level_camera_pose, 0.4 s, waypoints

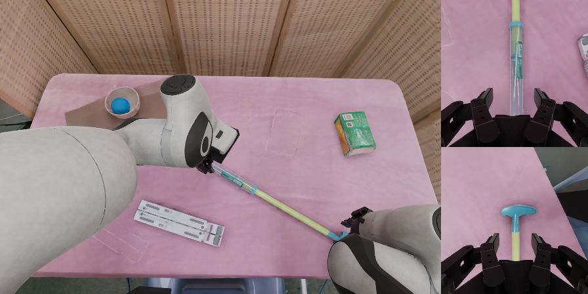R 340 671 15, 0 100 1, -53 1 -85, 51. L -6 674 229, 22 97 -13, -53 0 -85, 64. Camera 762, 1 93 37, 100 -1 0
R585668254500600501447501415051 L499668307522597487447500415064

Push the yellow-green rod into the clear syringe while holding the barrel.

R586683253500600500449500414051 L497684306522597487449500414064
